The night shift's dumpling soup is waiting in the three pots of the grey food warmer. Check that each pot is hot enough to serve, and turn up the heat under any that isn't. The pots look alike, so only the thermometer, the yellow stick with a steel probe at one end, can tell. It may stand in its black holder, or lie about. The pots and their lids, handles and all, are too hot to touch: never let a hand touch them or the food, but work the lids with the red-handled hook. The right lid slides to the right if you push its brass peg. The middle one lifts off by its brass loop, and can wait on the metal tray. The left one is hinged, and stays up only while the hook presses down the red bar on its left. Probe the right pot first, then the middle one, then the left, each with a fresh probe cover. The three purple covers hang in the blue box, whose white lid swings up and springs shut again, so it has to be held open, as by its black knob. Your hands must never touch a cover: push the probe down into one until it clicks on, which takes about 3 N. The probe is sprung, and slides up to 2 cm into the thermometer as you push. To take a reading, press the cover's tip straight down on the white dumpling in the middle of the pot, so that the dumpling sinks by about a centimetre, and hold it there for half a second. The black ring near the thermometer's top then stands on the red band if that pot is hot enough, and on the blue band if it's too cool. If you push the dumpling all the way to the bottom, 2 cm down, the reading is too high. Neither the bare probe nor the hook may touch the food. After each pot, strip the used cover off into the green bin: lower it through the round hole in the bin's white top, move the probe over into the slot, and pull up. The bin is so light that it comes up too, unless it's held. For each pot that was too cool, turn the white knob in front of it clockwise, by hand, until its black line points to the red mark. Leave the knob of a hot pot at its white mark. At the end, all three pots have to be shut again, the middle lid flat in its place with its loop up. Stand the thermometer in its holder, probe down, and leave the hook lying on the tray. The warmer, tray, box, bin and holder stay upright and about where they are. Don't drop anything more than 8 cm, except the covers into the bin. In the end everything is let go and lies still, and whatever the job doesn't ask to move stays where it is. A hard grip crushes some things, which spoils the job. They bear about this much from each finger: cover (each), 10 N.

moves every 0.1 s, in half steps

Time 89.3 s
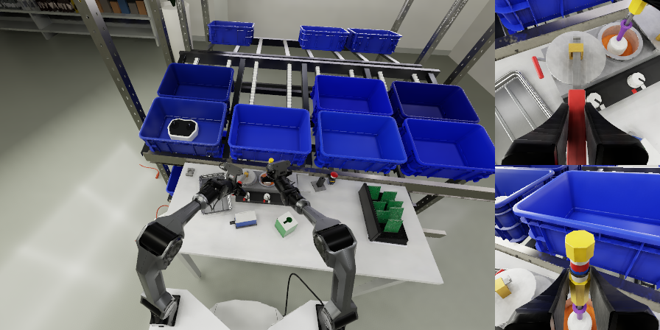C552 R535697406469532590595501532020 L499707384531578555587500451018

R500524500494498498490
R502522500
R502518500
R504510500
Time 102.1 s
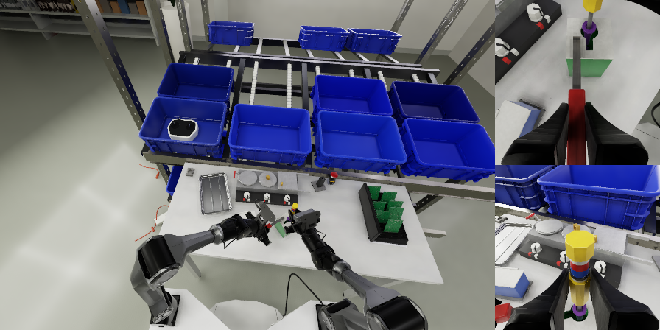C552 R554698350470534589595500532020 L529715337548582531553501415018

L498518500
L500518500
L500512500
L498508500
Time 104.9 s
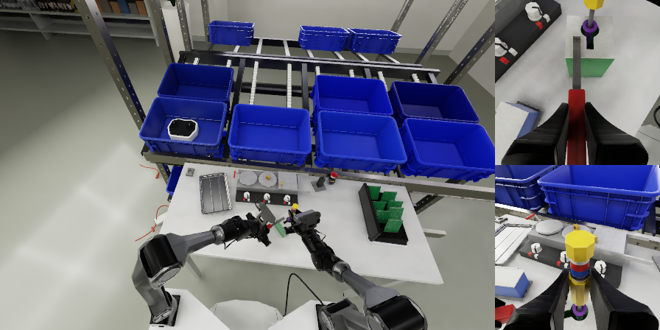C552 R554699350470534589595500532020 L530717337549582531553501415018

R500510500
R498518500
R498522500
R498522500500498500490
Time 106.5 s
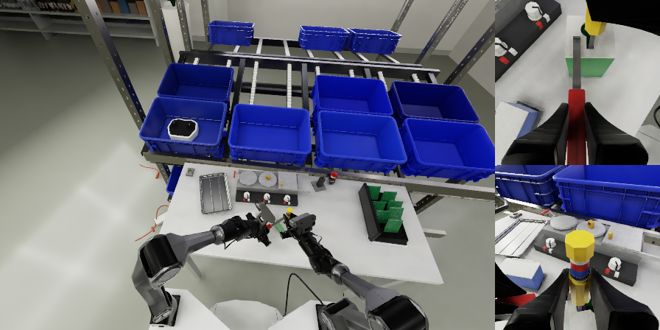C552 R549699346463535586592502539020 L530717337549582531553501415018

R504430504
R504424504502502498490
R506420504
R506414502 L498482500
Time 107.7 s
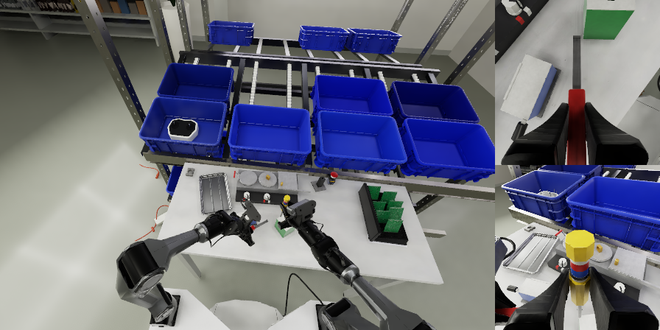C552 R541680348457535583589501546020 L510715334537590523553500415018

R419492514504480500490 L449460516507498491490
R419488514504482502490 L449462514507498491490
R421486512504482502490 L447464514506498494490
R421486512506484504490 L447468514506496494490
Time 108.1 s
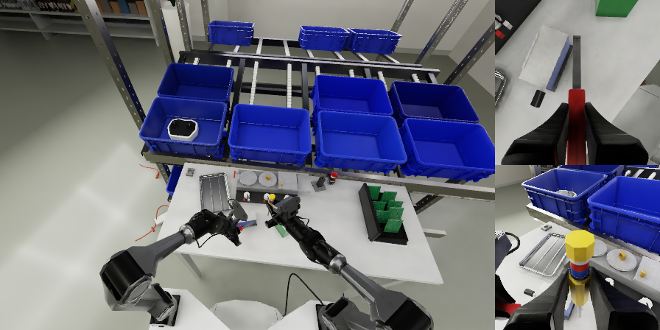C552 R528681350448536578583501555020 L497714333535591522554500416018

R421484512506484504490 L447470514506496496490
R421482512506484502490 L445474514506494496490
R423478512506486504490 L445476514506494496490
R423480512506486504490 L445476514504492498490
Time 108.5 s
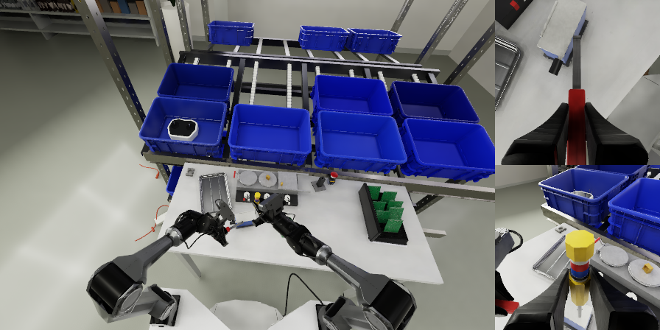C552 R516682351442535573579501562020 L486714333531593521556499417018

R423482512506486502490 L443478512504492498490
R423486512504486502490 L443480512504490498490
R423488512504486502490 L443484510504490498490
R448484508504492502490 L451498510504492498490
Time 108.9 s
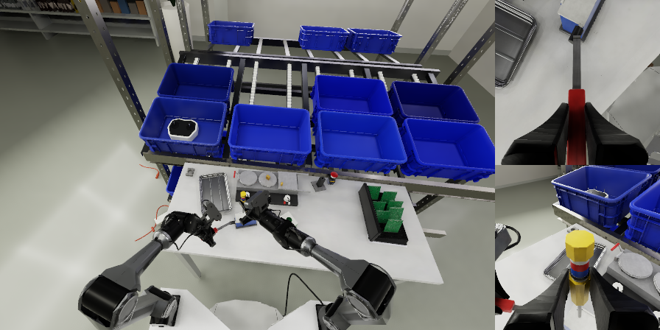C552 R502685354437537568573501568020 L472715331527594520561500421018

R474476502506496502490 L460512507504494498490
R494470498506498504490 L479532510506496496490
R502466500506500506490 L491544513508498493490
R502466500506500506490 L506542524512498493490
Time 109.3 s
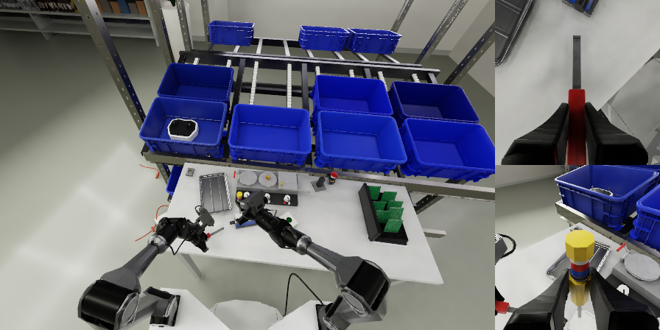C552 R500685354436537567573501569020 L466722328526595518561498421018

R502466500506500504490 L514540529510498493490
R502468500506500504490 L516520531510496493490
R502472500506500504490 L516504531510496493490
R502482498 L516492529510496493490
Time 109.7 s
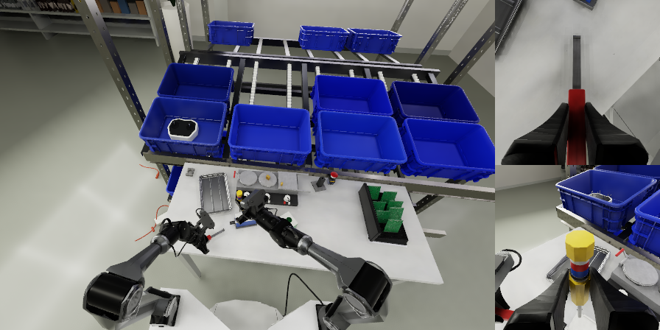C552 R499683354435535568572500569020 L466727328526595519561499421018

R502490498 L514490527508496495490
R502496500 L514490525508498495490
L514490525508498495490
L512490523506498496490
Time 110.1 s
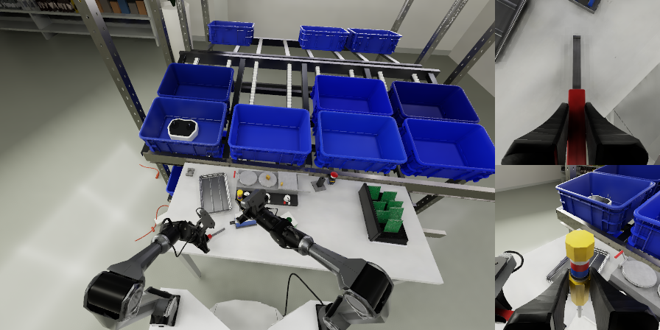C552 R500681354435534568572500569020 L467727330527594520562499422018

L509490519506498498490
L515492515
L519496509
L533496510
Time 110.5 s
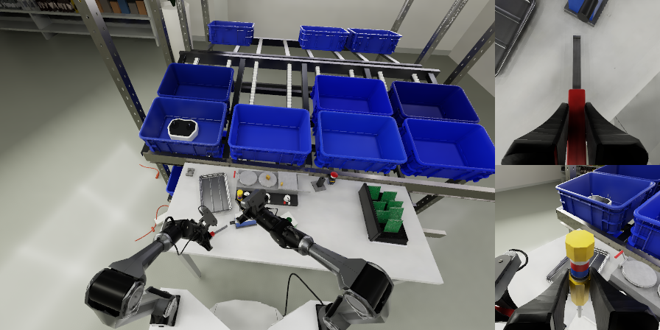C552 R500681354435534568573500569020 L470726332528593522562499422018

L543496511
L541492511
L531486512
L515468507
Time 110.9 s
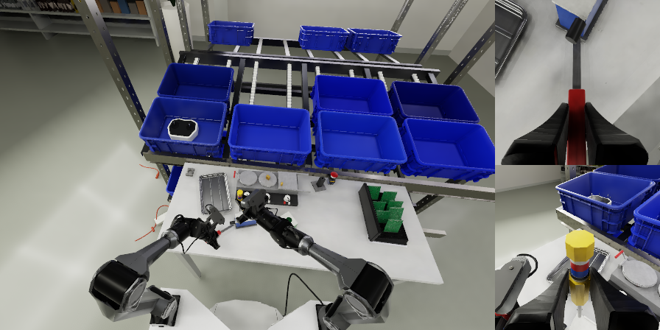C552 R500681354435534568573500569020 L477725333528593522563499422018

L504452504502500500490
L498440500
L494432500
R498508500 L489432517
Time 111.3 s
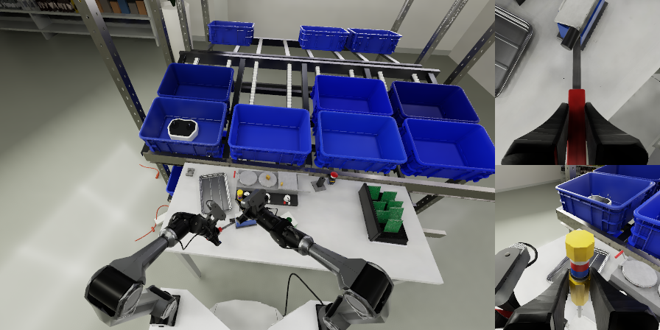C552 R500681354435534568573500569020 L478717334529593521562498421018

R498514500 L486436529
R498536502 L483450539
R498556502 L481466544
R498558502 L482484533
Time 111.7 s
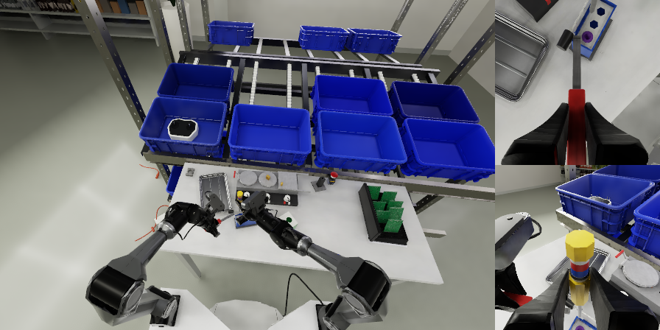C552 R500685354435532569573500569020 L477710340529593522562499422018

R498556502 L488494521
R498548502 L491496511
R498544502 L494494506
R498542502 L494494504
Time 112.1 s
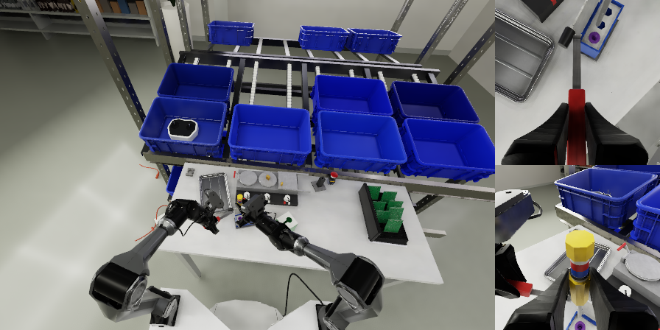C552 R500690354435532569573501568020 L476710342528593522562500421018

R498536500 L494494504
R498532500 L494494504
R500530500 L496492504
R500532500 L496492502
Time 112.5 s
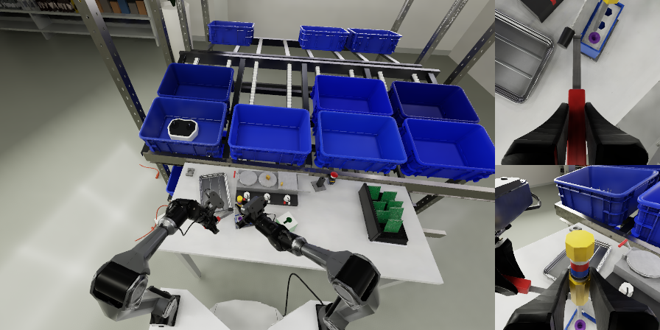C552 R499694354435532569573501568020 L476710342528594521562499421018

R500532500 L494492502
R498526498 L494492502
R498520498 L496492502
R498514498 L498492500
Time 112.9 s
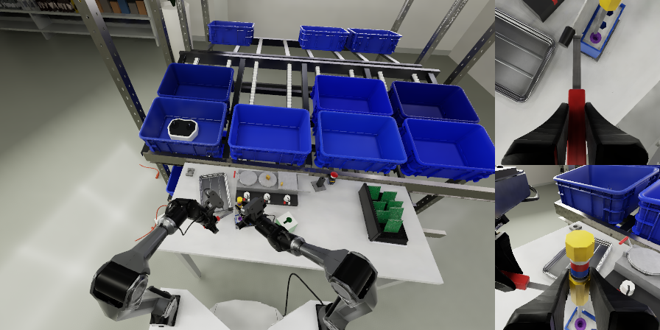C552 R499695354435532569573501568020 L475710342528594521562499422018

R500514498 L500494500
R500514498 L500496500
R500514498 L500496500
R500512498
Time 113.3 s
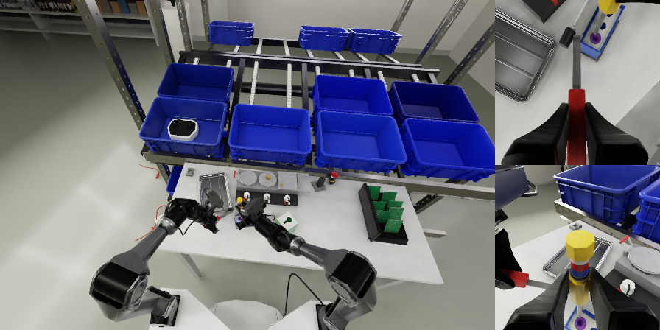C552 R499696354435533569573501568020 L475710342528593522562500422018

R500508498
R500504498
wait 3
R500504500
R502510500
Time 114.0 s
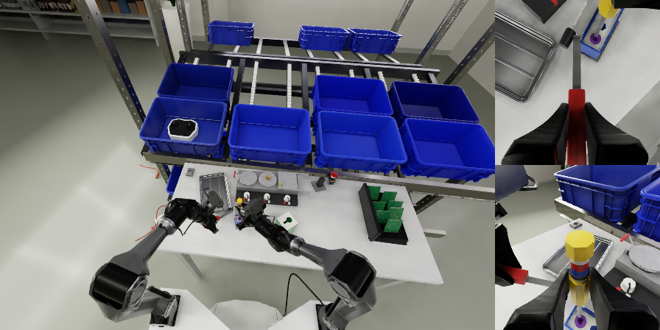C552 R499697354435534568573501569020 L475709342528593522562500422018

R502520502498500498490
R504526502
R502536500
R504544500
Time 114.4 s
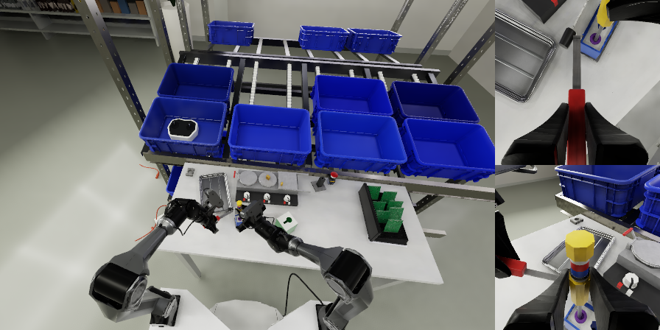C552 R499701354435535568572500569020 L475709342528593522562500422018

R504552502
R504560502
R502566502
R502564502
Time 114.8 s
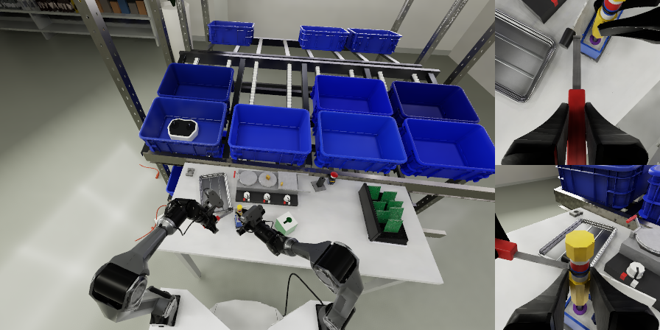C552 R500710354435534568572500569020 L475709342528593522562500422018

R502550500
R504538500
R504518500
R506506498
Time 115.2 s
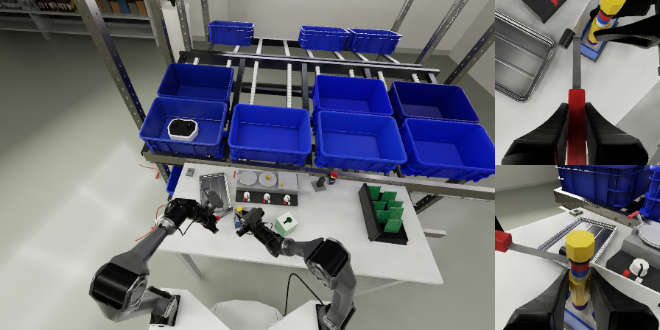C552 R499714354434532569572500569020 L475709342528593522562500422018

R506480498494502498490
R508456495494502496490
R508436495494502496490
R506426498494502496490
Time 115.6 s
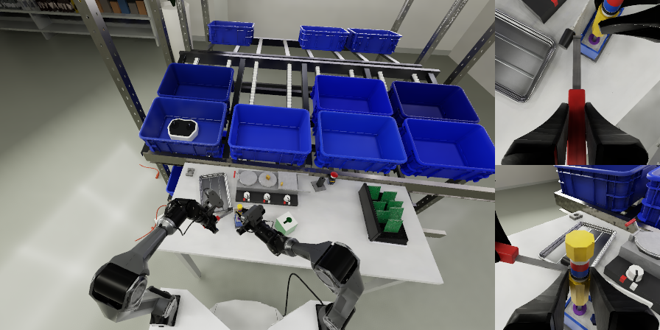C552 R500708354435533568572500569020 L475709342528593522562500422018

R506418500
R504408500
R502418502
R502416502
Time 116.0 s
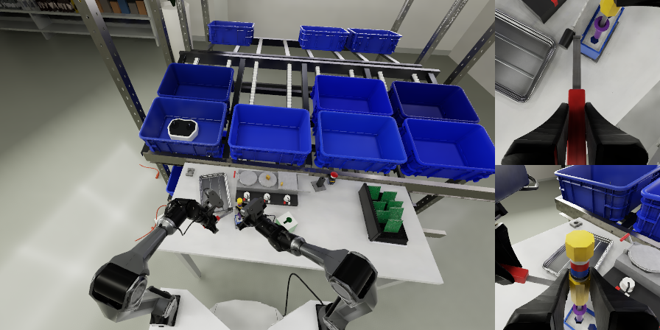C552 R500697354435535568572500569020 L475709342528593522562500422018

R504412504
R504408502
R513418517500506502490 L503506490
R522434532500510502490 L505512482
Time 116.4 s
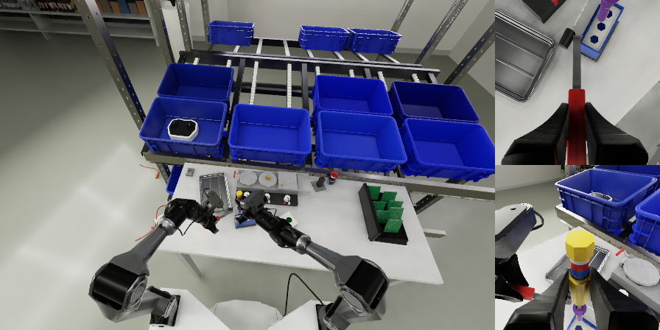C552 R500684356436534568573500568020 L475710342528593522562500422018

R536460551500514500490 L507526465
R547478563498518500490 L513538455
R549488569498520502490 L507548459
R547498571498520500490 L498552470
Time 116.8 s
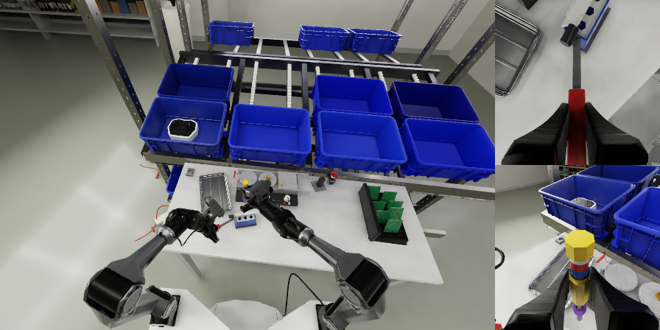C552 R506680365442533574579499562020 L476715335528594521563499422018

R547500571498518500490 L475540482504500502490
R549498571498518500490 L457526487
R549496571496518502490 L451508490
R547496571498518500490 L451500492
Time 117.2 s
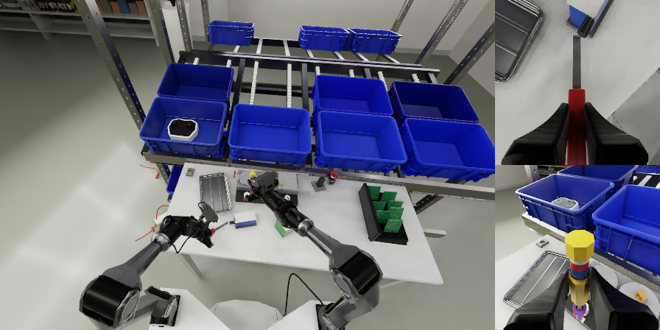C552 R513681376449534579584500554020 L469718333528593524563501423018

R545496567498518500490 L472472500
R545498563498516500490 L488448505496502500490
R533496544498512502490 L500454504
R524492526498508502490 L506460522496494500490
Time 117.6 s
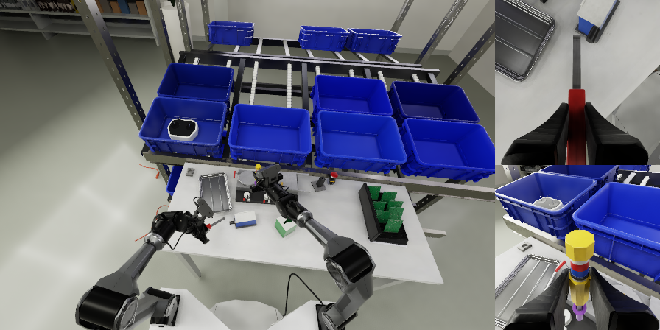C552 R518682385455535582588500548020 L467712334529592525563502422018

R515488515 L511470535498488498490
R511486509 L520478555500482496490
R508484505 L529492564500480494490
R508486503 L531498570502478494490
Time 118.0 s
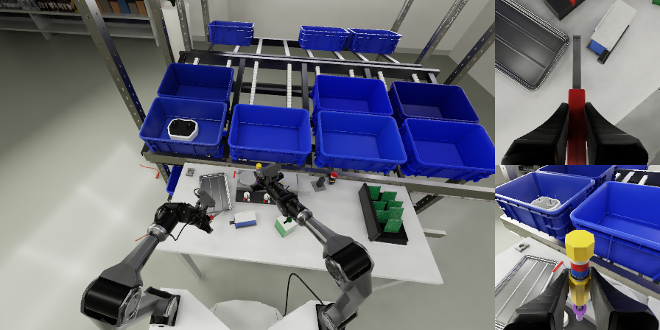C552 R519683387456535583588500547020 L470707343529591529571500429018

R508486503 L532496578506478494490
R508486503 L532492582510478495490
R508484503 L534490582510478495490
R506486502 L534488582512478495490
